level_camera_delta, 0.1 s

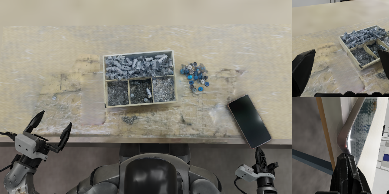R 378 847 -88, 10 50 86, 13 -86 49, 0. L -273 633 15, 37 29 88, 92 -3 -38, 82. Camera 860, -3 99 13, 100 3 0

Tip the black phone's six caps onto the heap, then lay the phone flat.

R483498526500501500500 L500500500
